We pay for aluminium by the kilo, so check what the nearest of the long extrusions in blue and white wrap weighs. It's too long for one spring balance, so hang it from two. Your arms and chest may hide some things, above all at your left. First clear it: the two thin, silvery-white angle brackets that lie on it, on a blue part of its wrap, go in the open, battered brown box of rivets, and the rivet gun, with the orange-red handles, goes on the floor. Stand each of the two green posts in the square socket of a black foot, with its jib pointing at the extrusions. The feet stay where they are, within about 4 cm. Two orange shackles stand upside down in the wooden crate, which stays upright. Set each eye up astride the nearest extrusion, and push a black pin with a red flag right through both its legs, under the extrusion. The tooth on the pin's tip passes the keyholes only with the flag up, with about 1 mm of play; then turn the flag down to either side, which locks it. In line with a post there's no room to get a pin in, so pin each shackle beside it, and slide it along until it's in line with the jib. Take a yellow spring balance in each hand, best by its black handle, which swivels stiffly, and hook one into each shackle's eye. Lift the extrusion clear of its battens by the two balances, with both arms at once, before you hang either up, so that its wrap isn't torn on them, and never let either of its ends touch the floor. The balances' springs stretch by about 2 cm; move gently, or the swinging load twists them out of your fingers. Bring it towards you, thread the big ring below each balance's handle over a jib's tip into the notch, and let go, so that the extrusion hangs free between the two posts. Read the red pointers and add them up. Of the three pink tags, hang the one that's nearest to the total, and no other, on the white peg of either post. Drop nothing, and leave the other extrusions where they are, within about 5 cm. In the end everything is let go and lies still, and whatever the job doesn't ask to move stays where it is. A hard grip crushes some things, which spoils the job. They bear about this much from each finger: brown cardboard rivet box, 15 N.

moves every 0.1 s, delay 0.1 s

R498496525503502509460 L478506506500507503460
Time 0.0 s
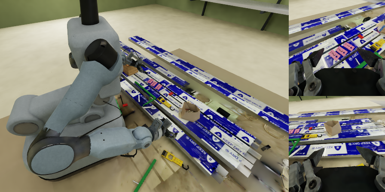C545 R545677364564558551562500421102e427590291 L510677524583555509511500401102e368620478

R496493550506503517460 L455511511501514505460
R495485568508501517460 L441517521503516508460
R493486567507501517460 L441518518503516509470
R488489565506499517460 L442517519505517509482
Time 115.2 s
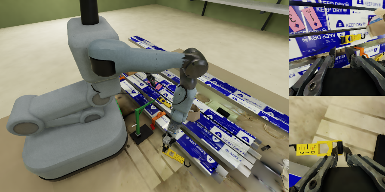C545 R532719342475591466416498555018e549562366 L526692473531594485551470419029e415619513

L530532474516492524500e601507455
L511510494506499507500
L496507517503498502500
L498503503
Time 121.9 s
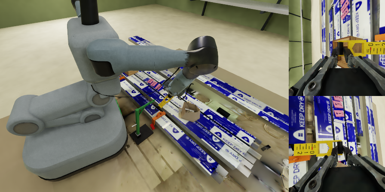C545 R555683445513580559570451552018e549548350 L449673568582557512451579463018e383542536

R507510486502500497490 L511511483500502497490
R508507481 L509505485
R512502483 L510499487
R511501485 L512498486
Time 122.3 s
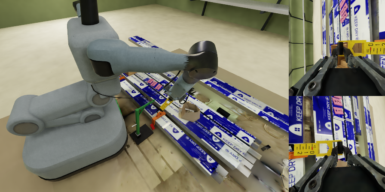C545 R558686441515578561568447550018e548550348 L453676562583554510452580464018e384546537

R506500491 L508498493
R503500495e499502493 L504498498
R496490495498500503490e497492489 L497493498497500503490
R491479493496501505490 L493486495494500508490
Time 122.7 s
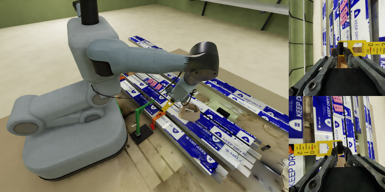C545 R561686437515578560569448551018e547549344 L454676558583555509451579463018e384544537

R486471494496500507490 L490483494493500511490
R481471492495500508490 L490484489491500511490
R479473486494500508490 L488486486489500513490
R475473485494499509490e490477481 L486486486489500514490
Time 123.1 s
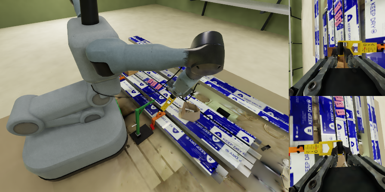C545 R555675433507584554574459553018e545539339 L449671555572570502439565455018e382530533

R473476482493500510490e490481479 L485487486489501514490
R473477483494500510490 L484489485489501515490
R471479484494500509490 L484490486489501515490
R470483481494500509490 L484491485489501514490
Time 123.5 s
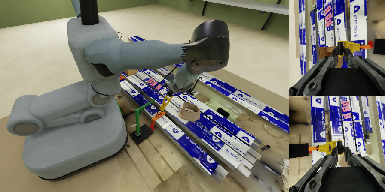C545 R545665426495589546578475557018e541531332 L441666550554583489426541446018e383519529

R468487479494499509490 L484493486489501514490
R470490478493500509490 L483494486489501514490
R471493480493500509490e493498487 L484496489491501513490
R472495481494500508490e494502486 L484497491492500513490
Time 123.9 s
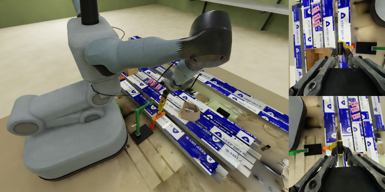C545 R534660418484591538581490558018e538526328 L433664543535590474420515442018e386514528

R483498490497500505490 L492498496495500507490
R492499498 L499499502
R497500500 L500500503
R498500500
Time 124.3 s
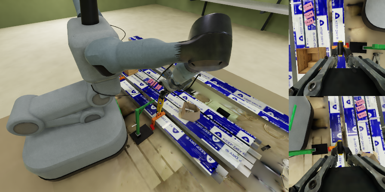C545 R529659415479591534581497558018e537527325 L430663541527591469419505442018e387514529

R498500499
R498500499
R498500500
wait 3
R498498499 L500498499
R498496499 L500497499
R498493497 L500493498
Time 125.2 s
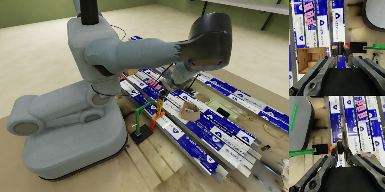C545 R528659415478591534581497559018e537526325 L430663541528591469419505442018e387513529

R498490496 L500490496
R498489496 L500488496
R498489497 L499488495e493492492
R499491499 L499491496e491495492
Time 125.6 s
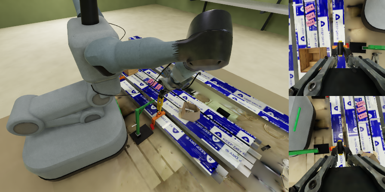C545 R527655413478591534581498559018e535524322 L430659541528591469419505442018e387511527

R499493499 L500494497
R500497499 L500496498
L500498498
L500499498
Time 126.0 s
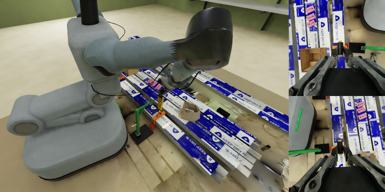C545 R527653412478591534581498559018e534523321 L430657540527591469419505442018e385510525

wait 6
R500498501 L499498500
R500498501 L499497500
R500496500 L499494500
R499494499 L499492499500501500490
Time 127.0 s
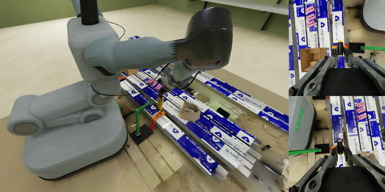C545 R526653412478591534581497559018e533523320 L430657540527591469419505442018e385509525

R498492499 L499489498500502500490e492495492
R498491499 L499487498e490495491
R498489499 L500485499500502499490
R498489499 L500483499501503499490
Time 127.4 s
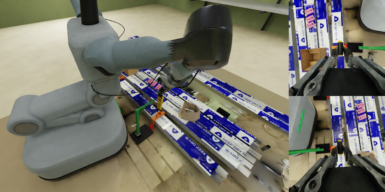C545 R526650411478592534581498559018e531522318 L428653539526591468418504443018e383506522

R497488499 L500482499501503499490
R496488498 L500482499500503499490
R496488498e492500488 L500483499e489495489
R497489498e492501488 L502484500500502499490e486497488
